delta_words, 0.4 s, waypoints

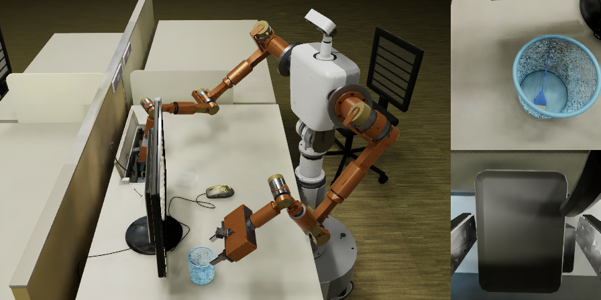R -378 1260 1727, -26 97 0, -2 0 100, 55. L -35 1072 1017, -72 69 -1, -4 -4 100, 84. Camera 1237, 0 56 83, 100 0 0

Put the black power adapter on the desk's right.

R up 1 tipaway 0 close 34 L up 1 near 2 tipright 1 close 1
